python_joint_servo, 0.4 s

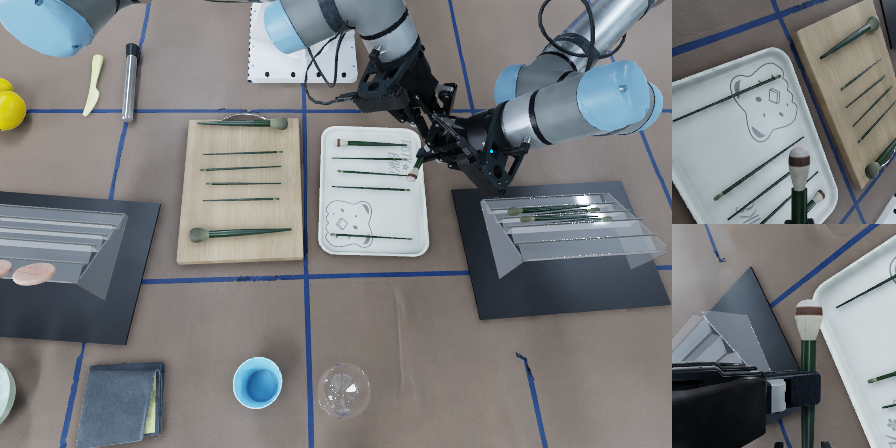R joints 18 -31 81 -64 91 109, 396 219 187, 28 51 -82, -39 -72 -58, 29. L joints -50 -115 -92 -128 -152 -45, 442 203 180, -28 -50 -82, -40 -72 57, 10. Camera 847 -13 808, -40 8 -91, 6 100 6
right.servo_j([0.322, -0.545, 1.420, -1.109, 1.588, 1.910])
right.gripper.move(0.029)
left.servo_j([-0.871, -1.999, -1.610, -2.237, -2.656, -0.792])
left.gripper.move(0.010)

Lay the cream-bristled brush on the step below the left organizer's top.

right.servo_j([0.323, -0.567, 1.488, -1.158, 1.589, 1.909])
left.servo_j([-0.900, -1.993, -1.638, -2.193, -2.680, -0.766])
left.gripper.move(0.000)
